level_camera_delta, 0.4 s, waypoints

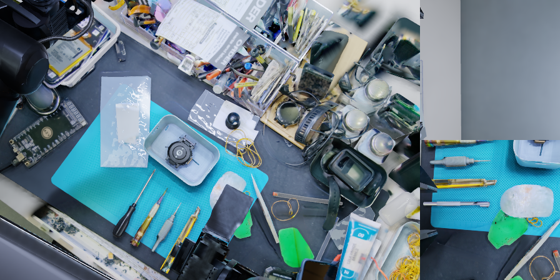R -18 932 -64, -1 100 -1, 87 1 -48, 46. L -111 780 455, 59 30 75, 79 -2 -61, 107. Camera 1010, 0 99 16, 100 0 0

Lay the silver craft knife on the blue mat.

R584489505501500499560
